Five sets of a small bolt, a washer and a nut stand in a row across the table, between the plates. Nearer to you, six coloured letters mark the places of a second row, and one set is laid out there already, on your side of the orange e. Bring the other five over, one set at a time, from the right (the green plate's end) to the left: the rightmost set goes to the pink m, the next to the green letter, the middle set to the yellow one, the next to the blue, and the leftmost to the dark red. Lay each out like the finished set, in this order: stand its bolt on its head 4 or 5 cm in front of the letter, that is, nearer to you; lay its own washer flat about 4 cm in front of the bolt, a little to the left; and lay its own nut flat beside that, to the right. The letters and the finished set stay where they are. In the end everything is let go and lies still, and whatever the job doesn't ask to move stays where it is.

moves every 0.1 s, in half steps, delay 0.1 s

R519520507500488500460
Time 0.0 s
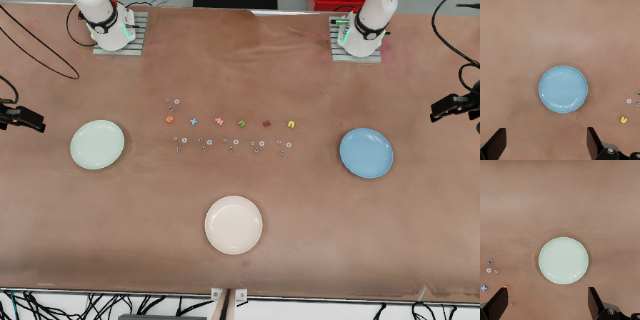C572 R373661321501600507400500509089e370593435 L628656325503600507400503496089e630589438

R538538512499474499460
R557558519497466500460
R567568523496466499461
R569570530496468499477
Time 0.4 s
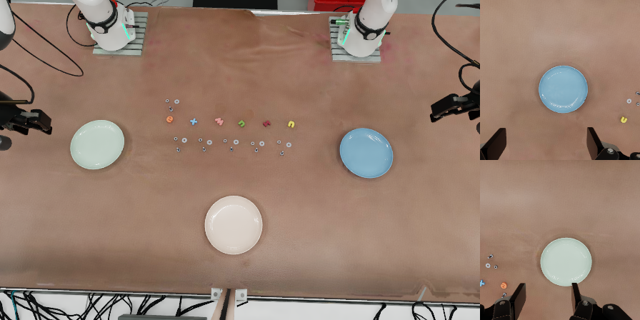C572 R379667322501600508400501499051e371593436 L628656325503600507400503496089e630589438

R563564535494468500485
R559560537494468500500
R557558538494468500500
R556558537494468500500
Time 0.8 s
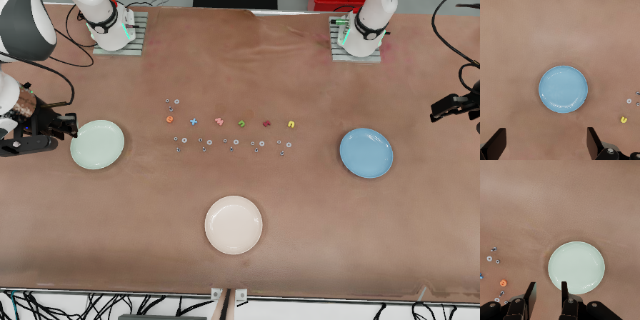C572 R390678325501600507401502483032e373593437 L628656325503600507400503496089e630589438

R556560537493468502500
R556560534493468502500
R553560534494468503500
R553560534494468503500
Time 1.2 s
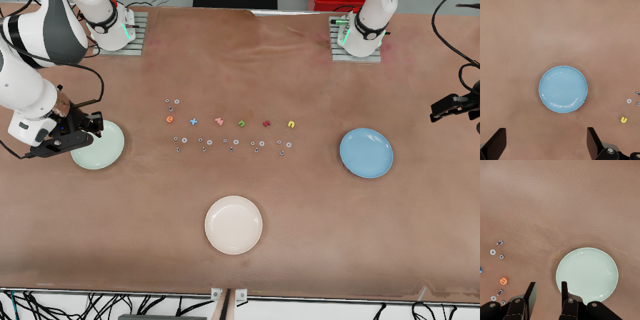C572 R402690329501600506406503467032e375593438 L628656325503600507400503496089e630589438

R553562531493468502500
R553564526493468502500
R551566524494468500500
R553568523496468502500
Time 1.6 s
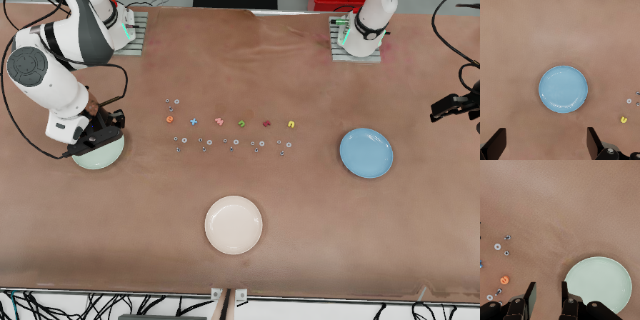C572 R410699333501600505411503455032e376593438 L628656325503600507400503496089e630589438

R534550513496476502500
R537552511496476502500
R540556510496474502500
R548566513494470500500
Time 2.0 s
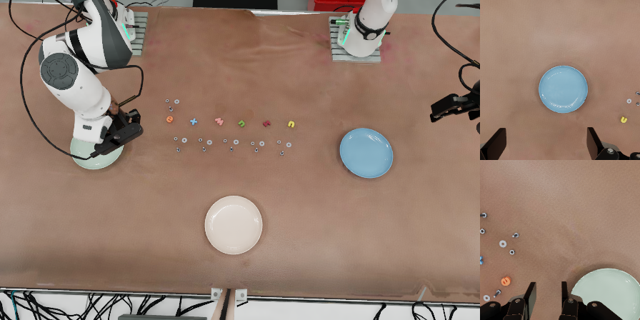C572 R417707336500600505417503445032e378594436 L628656325503600507400503496089e630589438

R554574516494468500500
R556578517494468500500
R554580516496468502500
R551580513496468502500
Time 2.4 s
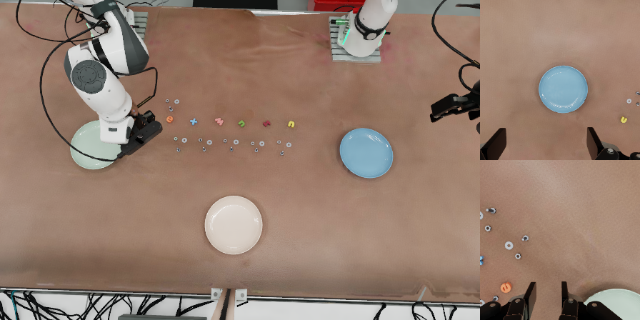C572 R426718339500600503426502433032e381596433 L628656325503600507400503496089e630589438

R550580512494468500500
R545576510496470499500
R531556508496476499500
R523550505497480500500
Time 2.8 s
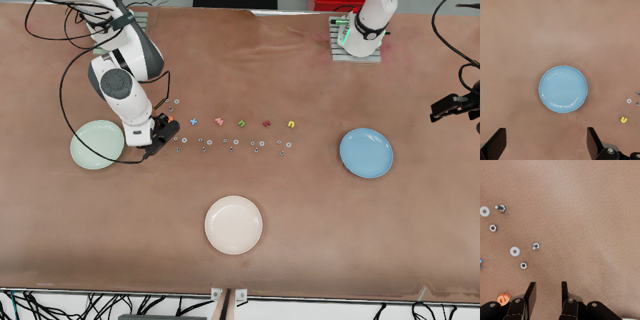C572 R434730341500600503436502423032e384599427 L628656325503600507400503496089e630589438

R516542501496482499500
R513538501496482499500
R513534501496484499500
R511530503497486500500
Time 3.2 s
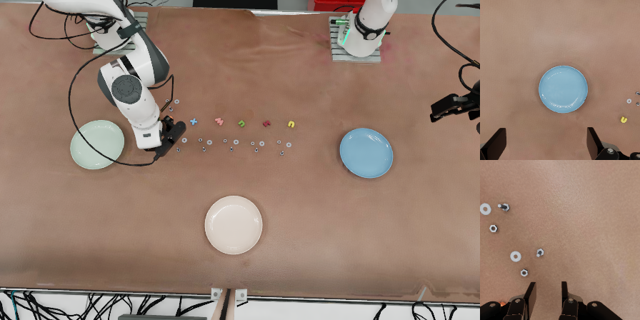C572 R436737342500600502442502418032e386602424 L628656325503600507400503496089e630589438

R509524503497488500500
R510520501497488500500
R508518500496488499500
R508518500496490499500
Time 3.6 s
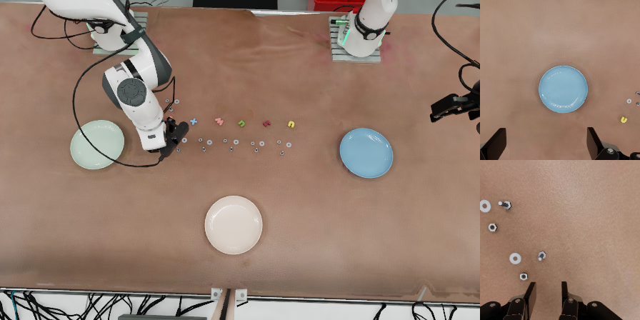C572 R437741342500600502446502416032e386604422 L628656325503600507400503496089e630589438

R508518500496490499500
R507514501497492500500
R504508501497492500500
R503504500497494500500
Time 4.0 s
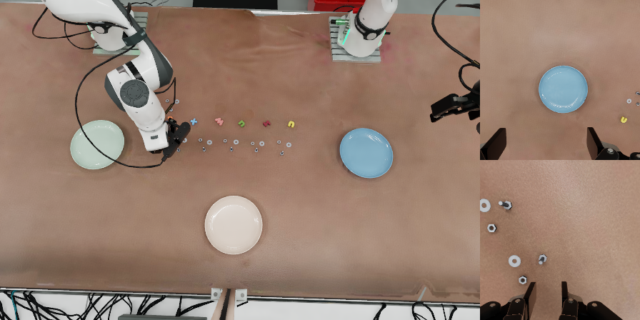C572 R438743343500600502447501415032e387605421 L628656325503600507400503496089e630589438

R504500498497494500500
R503500497
R503500497
hold
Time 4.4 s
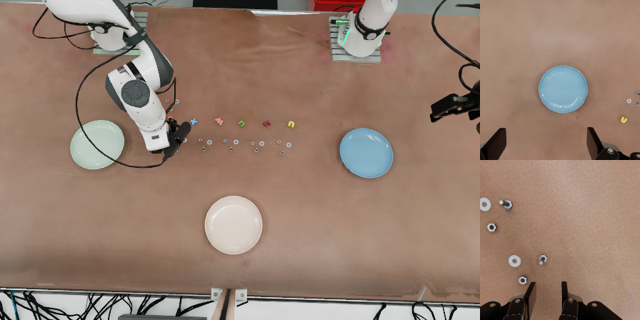C572 R438743342500600501449501414032e387605421 L628656325503600507400503496089e630589438

hold
hold
hold
hold
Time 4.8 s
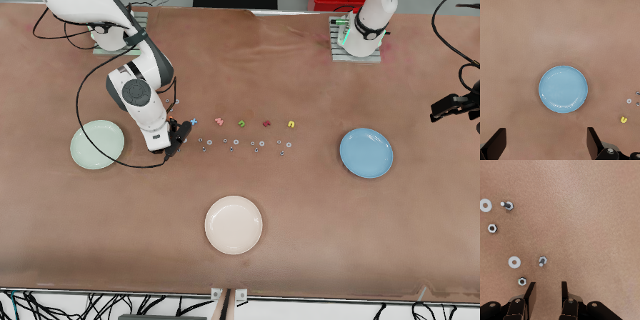C572 R439744342500600501450500413032e387605420 L628656325503600507400503496089e630589438

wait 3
R516514504
R533526506
R537530508
R531534505
R521532498
R514530491
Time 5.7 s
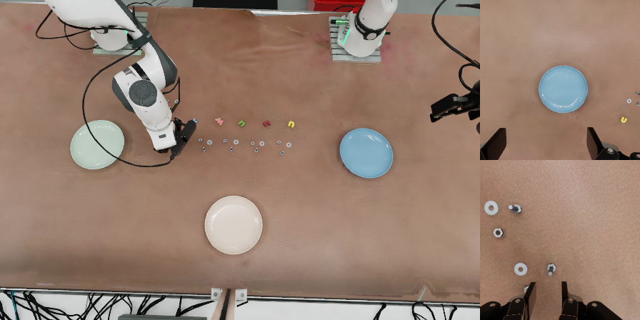C572 R442748345500600501452501412032e388607419 L628656325503600507400503496089e630589438

R508528489499506501500
R508522486499506501500
R508520486499506501500
R507518484499506501500
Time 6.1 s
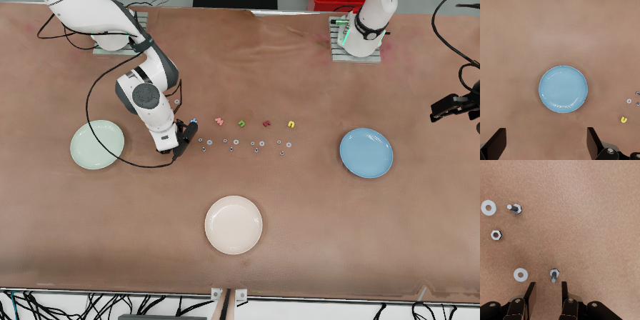C572 R443752345501600501451502413032e389609417 L628656325503600507400503496089e630589438

R507518484499506501500
R505516486497506503500
R505514486497504503500
R505514486
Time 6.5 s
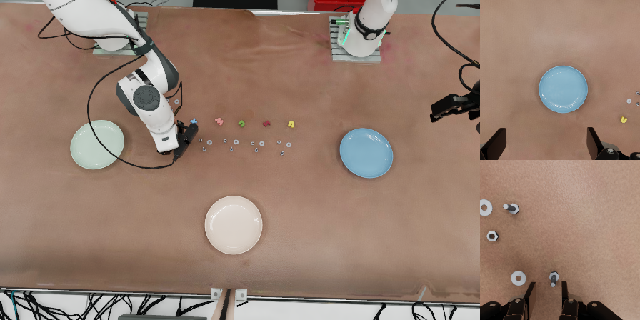C572 R443755345501600501451501413032e389610416 L628656325503600507400503496089e630589438

R505510486
R505506486500506503500
R505504486500506503500
R507502484500506503500
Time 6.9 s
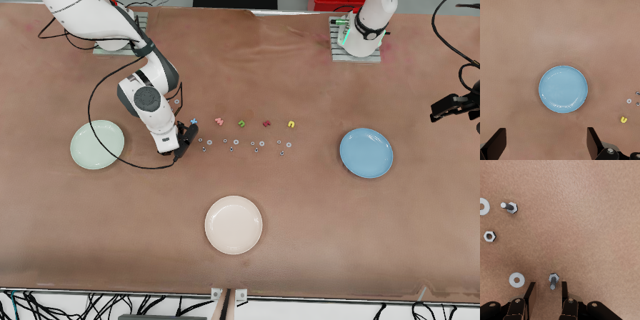C572 R443756345501600501451501413032e390611415 L628656325503600507400503496089e630589438

R505500486500506503500
R504500487500506503500
R504502490
R503502497
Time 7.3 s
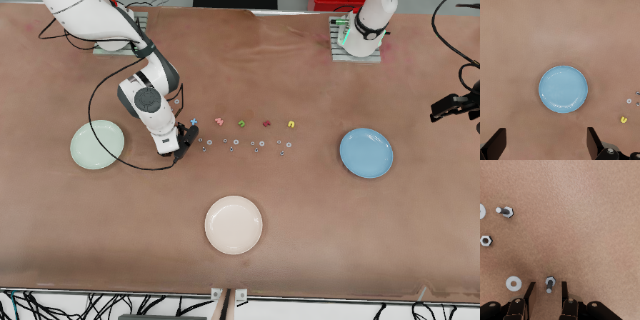C572 R443756343501600500450501414032e390611415 L628656325503600507400503496089e630589438

hold
hold
hold
hold
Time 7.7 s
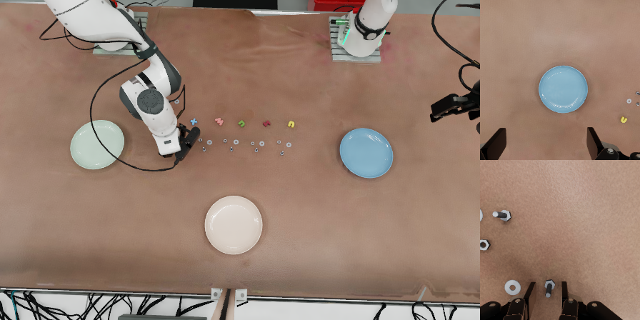C572 R444756343500600501449501414032e391612414 L628656325503600507400503496089e630589438

hold
hold
hold
R499498501500500500468
R499498501500500500468
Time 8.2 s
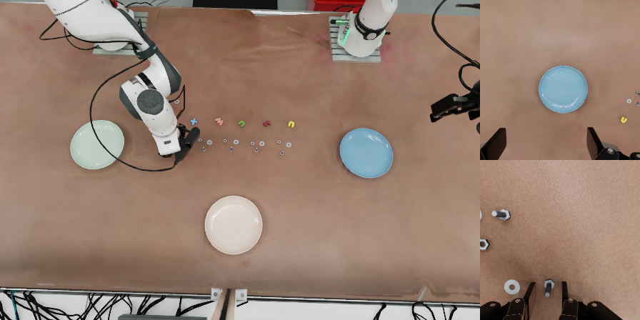C572 R444756343500600501449501414032e391612414 L628656325503600507400503496089e630589438

R499498501500500500470
R499498501500500500486
hold
hold
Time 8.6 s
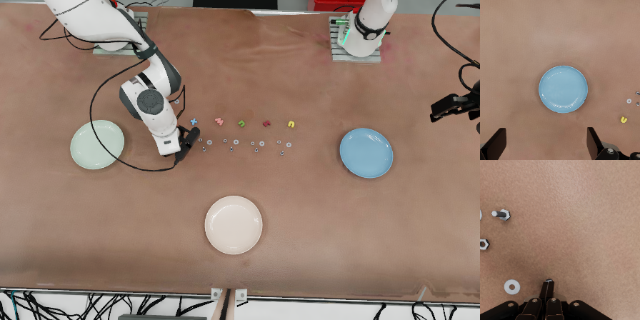C572 R444756343500600501449501414004e391612415 L628656325503600507400503496089e630589438

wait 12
R499484501
R499470501
R506450508
R515436517
R535444542
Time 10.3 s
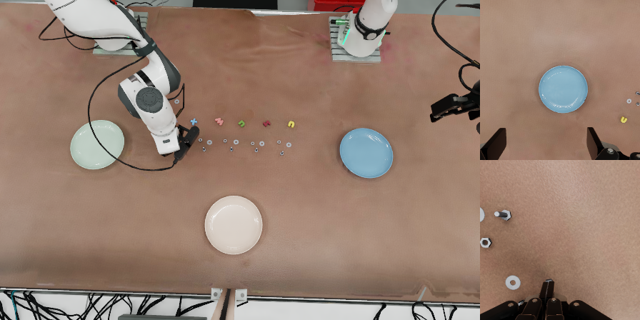C572 R444751343499600500449500414004e391609417 L628656325503600507400503496089e630589438

R552460564
R555480572
R561494578
R563500579
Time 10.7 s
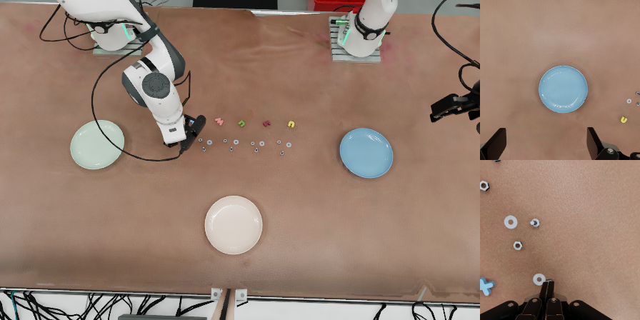C572 R450745349499600500450500414004e391606421 L628656325503600507400503496089e630589438

R565502576
R549502558
R551500557
R554500557
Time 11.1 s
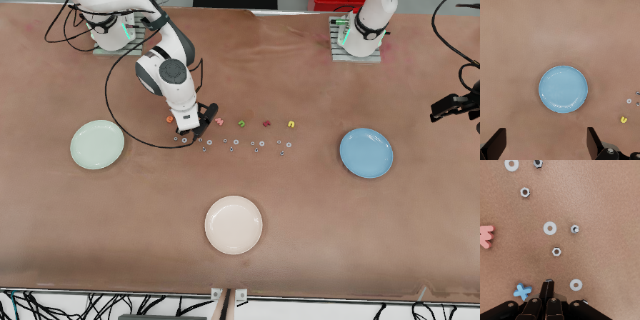C572 R459745360499600501450501414004e395605424 L628656325503600507400503496089e630589438

R562500565
R551500554
R552500555
R554500557
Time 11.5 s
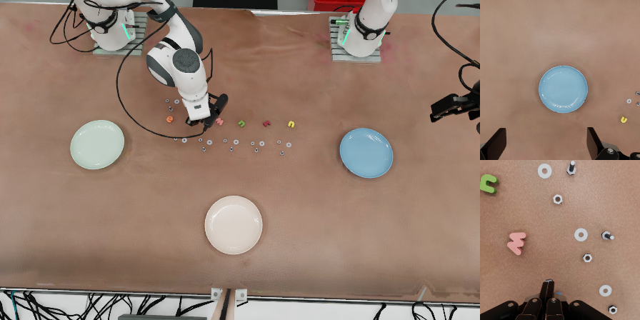C572 R467745369499600502449501414004e398604427 L628656325503600507400503496089e630589438

R562500562
R551500551
R549506550
R546512544
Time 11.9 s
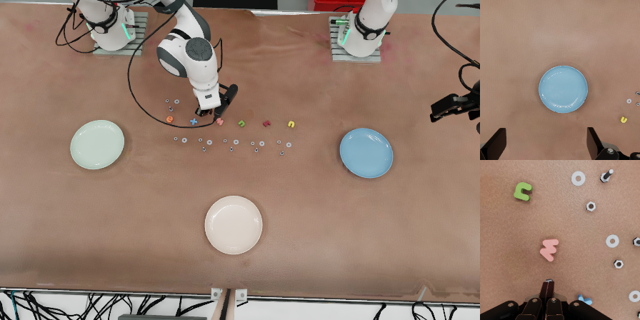C572 R476745379499600502449502414004e401604429 L628656325503600507400503496089e630589438

R539514537
R535526528
R527538518
R521542509
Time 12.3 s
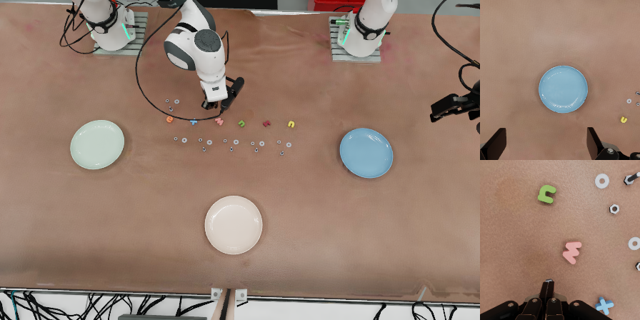C572 R480746384499600502449501414004e403604430 L628656325503600507400503496089e630589438

R518546501
R515544495
R514540494
R515536493496498496497
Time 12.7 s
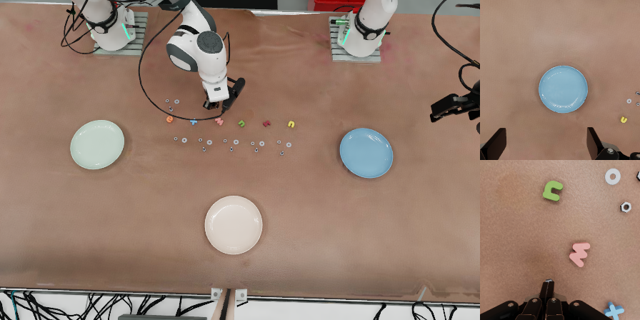C572 R480750386498600502449501414004e404606429 L628656325503600507400503496089e630589438

R515534493496498496497
R515532493
R515530493
R515528493
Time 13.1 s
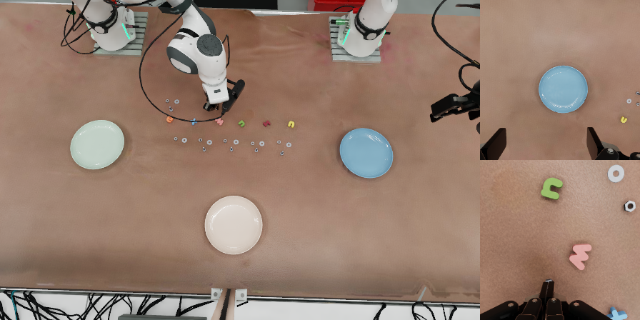C572 R480753386499600502449501414004e405607428 L628656325503600507400503496089e630589438

R517524494
R517522494
R518520493
R517520491
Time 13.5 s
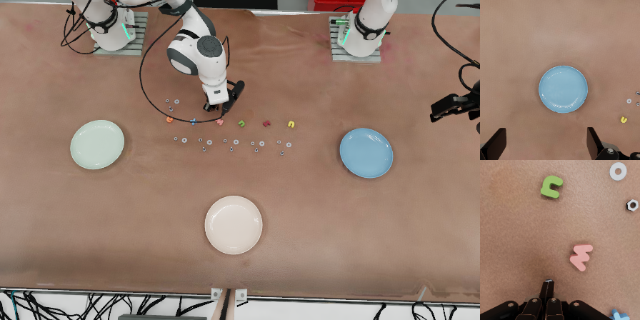C572 R480754386499600502449501414004e406608428 L628656325503600507400503496089e630589438

R517520491
R517518491
R518518493
R518518493
R514518494
R511512494
R508506494
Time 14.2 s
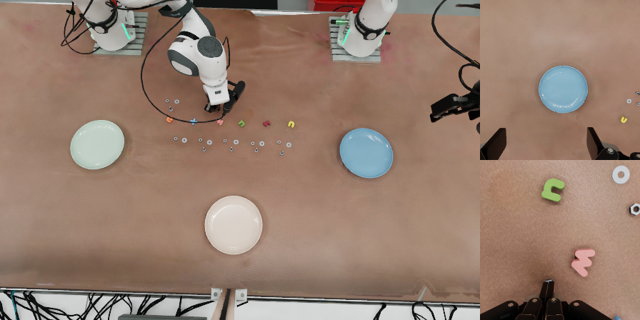C572 R481755385500600501449501414004e406609427 L628656325503600507400503496089e630589438

R506500494
R503500497
hold
hold
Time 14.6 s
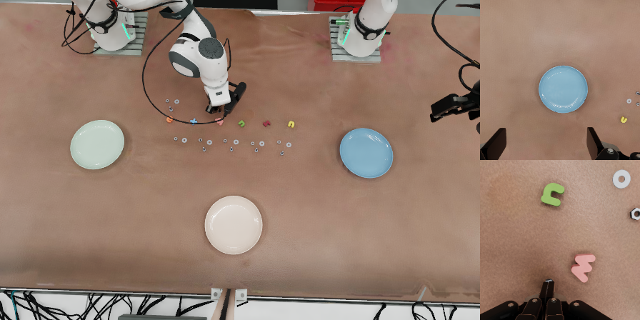C572 R482756385500600500449501414004e407610426 L628656325503600507400503496089e630589438

hold
R499498501500500500529
R499496501500500500529
R499494501500500500528
R499492501500500500515
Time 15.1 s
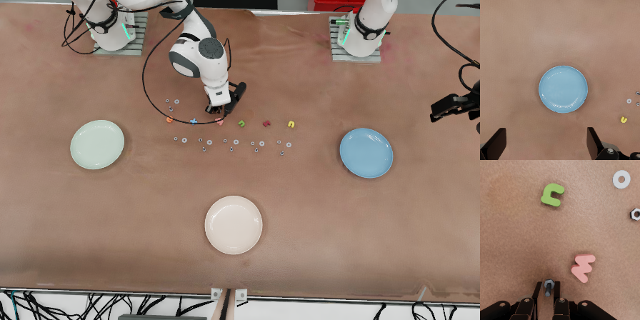C572 R482756385500600500449501414030e407610426 L628656325503600507400503496089e630589438

R499474501
R499456501
R484440490
R470428482
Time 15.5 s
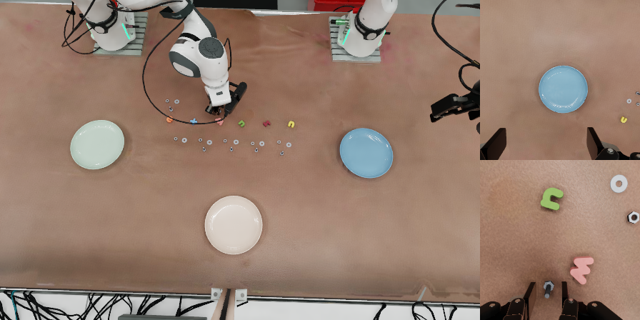C572 R483754383501600499449500414033e406609427 L628656325503600507400503496089e630589438

R446436467
R427450458
R423468462507498501500
R419480464507498501500
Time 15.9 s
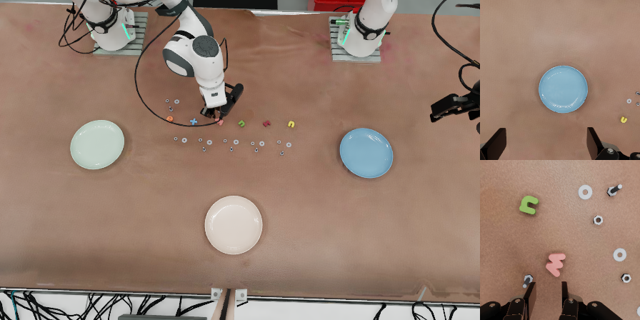C572 R478748375500600497449498414033e403606428 L628656325503600507400503496089e630589438

R416486466507498501500
R416486466506498500500
R433484480506498500500
R432484479507498498500
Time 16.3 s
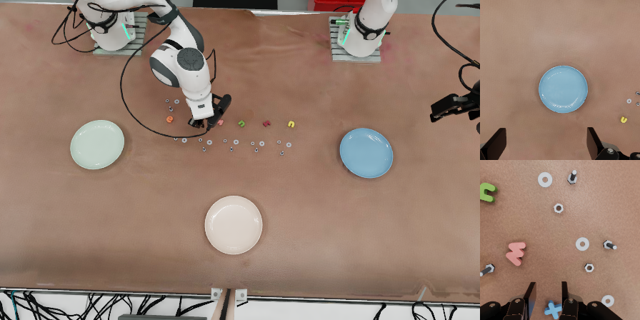C572 R467748365499600498449498414033e398606425 L628656325503600507400503496089e630589438

R432482476506498497500
R427482472
R436482477
R447492486
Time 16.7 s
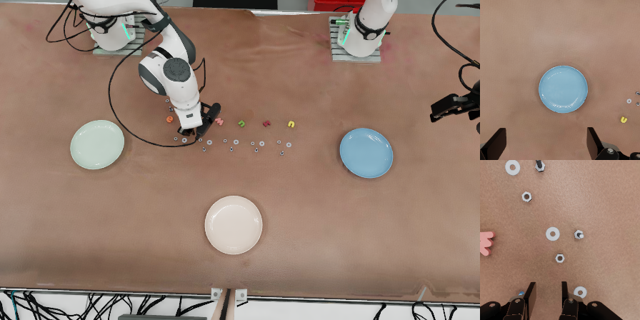C572 R459748359499600498449498414033e395606423 L628656325503600507400503496089e630589438

R459500494
R469506501
R475510503
R479514505506498497500
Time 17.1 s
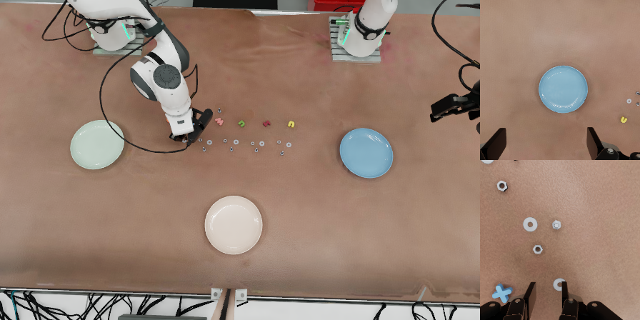C572 R453748354498600498449498414033e393606422 L628656325503600507400503496089e630589438

R482514505504498496500
R484514502504498496500
R486512500504498496500
R484512499504498496500
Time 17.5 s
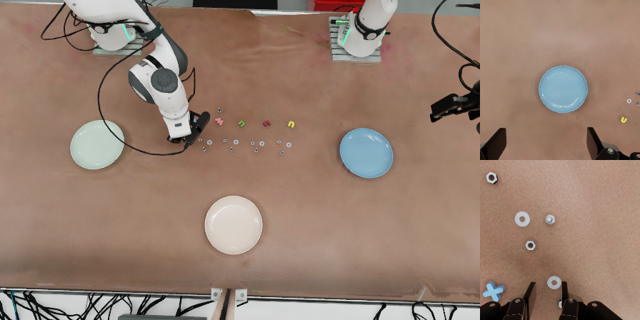C572 R451751354498600499448498414033e393607421 L628656325503600507400503496089e630589438

R489508497503498494500
R493504499503498494500
R497500503503498494500
R499498504
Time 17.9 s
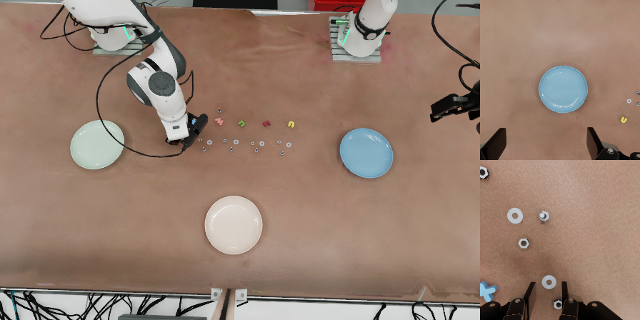C572 R449752353498600499448498415033e393608420 L628656325503600507400503496089e630589438

R500498506501496496500
R500498506
R499498507
R497498509
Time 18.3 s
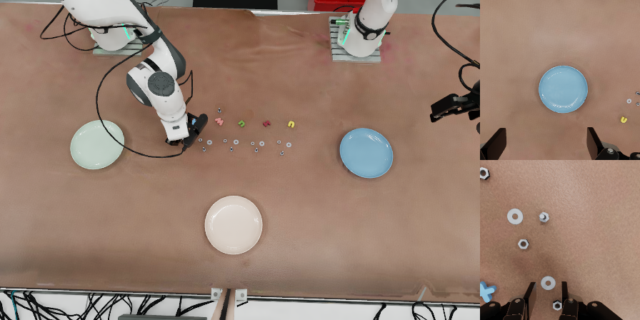C572 R450752352499600499449499414033e393608420 L628656325503600507400503496089e630589438

R497498509
R497498509
R500498508
R500496506
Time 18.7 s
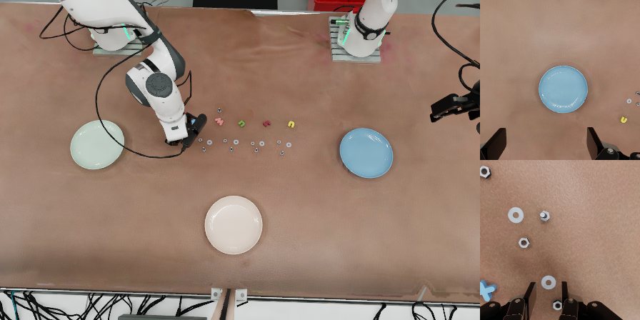C572 R449753353500600500450500414033e392608419 L628656325503600507400503496089e630589438

R499494504
R499494501
R497494500
R497494500
R497496500
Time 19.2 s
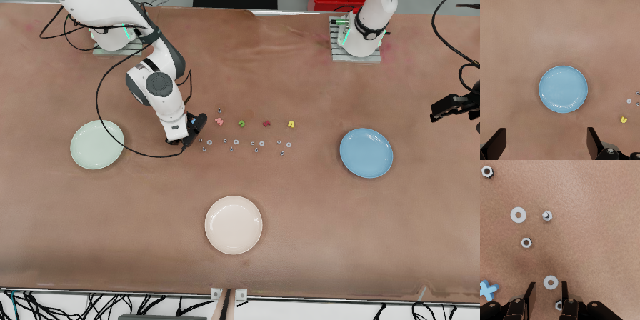C572 R450752353500600500450500414033e392607420 L628656325503600507400503496089e630589438

R499498501
hold
hold
hold
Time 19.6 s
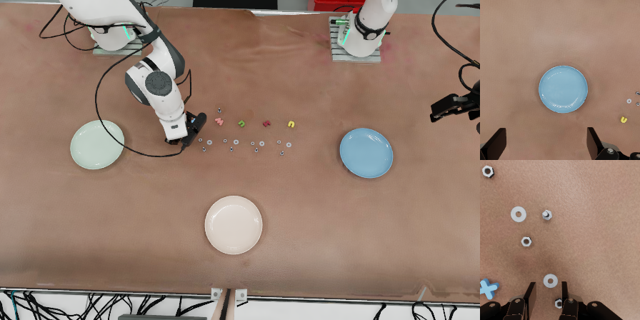C572 R449752354500600500450500414033e392607420 L628656325503600507400503496089e630589438

hold
R500506500
R500512500
R500518500
R499524499
R501524496
R501526493
R503526491
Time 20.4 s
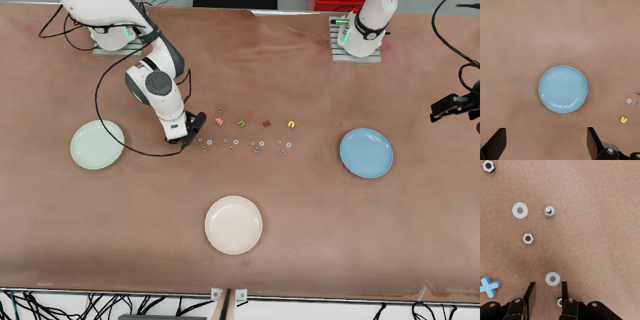C572 R449753355500600500450500413033e392607420 L628656325503600507400503496089e630589438

R503526489
R503524489
R503524489
R503522489
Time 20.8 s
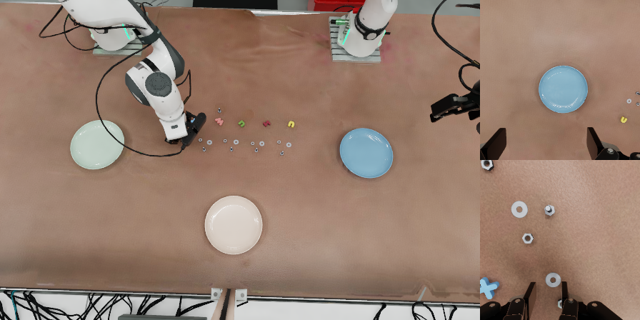C572 R449754355500600501450501414033e392608419 L628656325503600507400503496089e630589438

R503522489
R503522489
R503522489
R503522489
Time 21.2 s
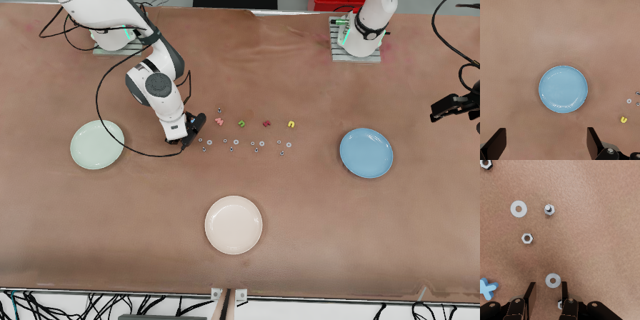C572 R449755355500600501450501414033e392608419 L628656325503600507400503496089e630589438

R504522487
R504522487
R504522487
R504522487
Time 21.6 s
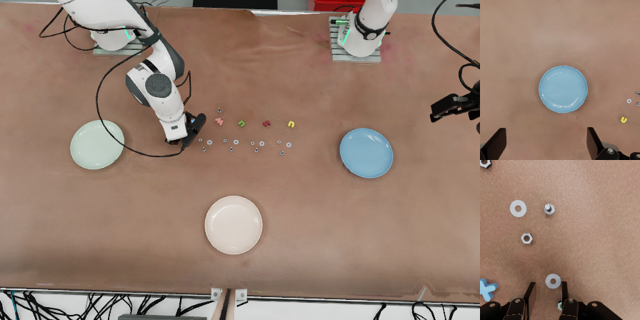C572 R449756355501600501450501414033e392608419 L628656325503600507400503496089e630589438

R504522487
R504522487
R504522487
R504522487
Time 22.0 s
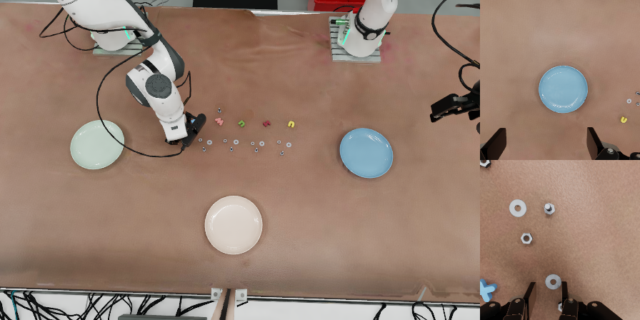C572 R449756355501600501449501414033e393609418 L628656325503600507400503496089e630589438

R504520487
R505514489
R505506489
R505506491
